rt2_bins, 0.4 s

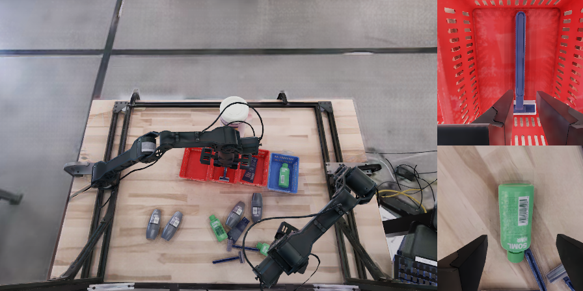R -265 -174 76, 1 0 -100, -87 50 -1, 56. L 54 -12 64, 0 1 -100, -15 -99 -1, 17. Camera -302 3 1050, 41 1 -91, 0 -100 -1

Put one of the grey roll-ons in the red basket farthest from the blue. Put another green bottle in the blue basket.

0 128 128 128 128 128 128 72 127 128 145 119 128 128 203
